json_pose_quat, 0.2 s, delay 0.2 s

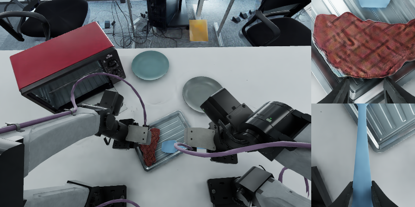R 125 -141 109, 3 9 -100, 98 -18 2, 15. L 181 95 22, -10 -46 -88, -98 18 2, 37. Camera 53 20 591, 44 0 -90, -6 -100 -3
{"right": {"position": [0.125, -0.141, 0.109], "rotation": [0.024, -0.766, -0.641, -0.042], "gripper": 0.015}, "left": {"position": [0.181, 0.095, 0.022], "rotation": [0.193, 0.622, -0.744, 0.147], "gripper": 0.037}}

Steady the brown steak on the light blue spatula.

{"right": {"position": [0.134, -0.122, 0.105], "rotation": [0.023, -0.765, -0.640, -0.058], "gripper": 0.000}, "left": {"position": [0.185, 0.088, 0.022], "rotation": [0.192, 0.621, -0.745, 0.148], "gripper": 0.036}}
